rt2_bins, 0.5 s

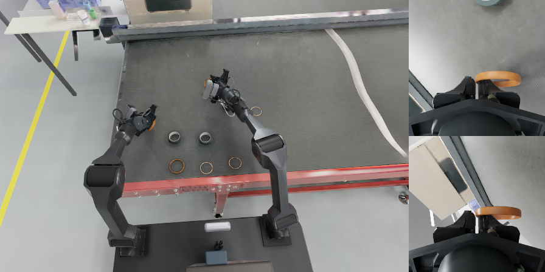R 638 -105 149, 91 34 -25, -38 40 -83, 4. L 508 196 65, 64 -19 -75, -51 63 -59, 3. Camera -96 -6 936, 48 -3 -87, -11 -99 -2

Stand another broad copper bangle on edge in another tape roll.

0 120 110 131 69 106 163 255 117 115 131 82 161 165 255
